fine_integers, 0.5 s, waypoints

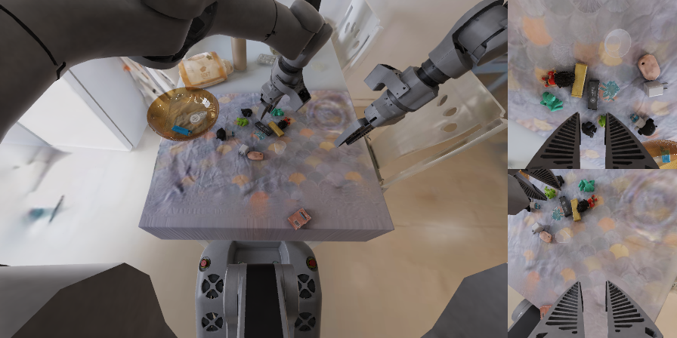R 435 -253 141, 3 35 -94, 40 -86 -31, 43. L 606 -18 87, 24 23 -94, -71 70 -1, 44. Base. Head 0 60. Camera 50 26 633, 51 -1 -86, 0 -100 0
43504,-25273,14101,-27413,-5652,-1410,4302,60649,-1845,8708,-10960,26015,1798,4406,0,0,0,-1,10426

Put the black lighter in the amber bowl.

43514,-25263,14089,-27410,-5627,-1433,4425,60349,-2379,8420,-10960,26015,1798,4512,-1,3,-7,-1,10427
